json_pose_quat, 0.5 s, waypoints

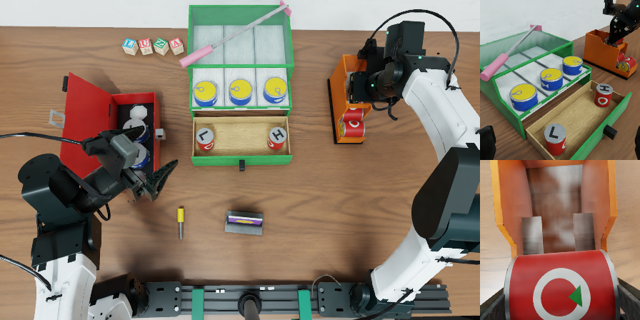R 478 -274 121, 41 1 -91, 2 -100 0, 54. L 280 184 237, 70 -69 -20, -70 -71 0, 94. Camera 72 39 785, 32 -2 -95, 0 -100 3
{"right": {"position": [0.478, -0.274, 0.121], "rotation": [0.001, -0.978, -0.013, -0.208], "gripper": 0.054}, "left": {"position": [0.280, 0.184, 0.237], "rotation": [0.238, 0.718, -0.295, 0.584], "gripper": 0.094}}

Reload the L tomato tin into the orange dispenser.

{"right": {"position": [0.478, -0.275, 0.121], "rotation": [0.000, -0.978, -0.013, -0.209], "gripper": 0.069}, "left": {"rotation": [0.238, 0.717, -0.295, 0.585]}}
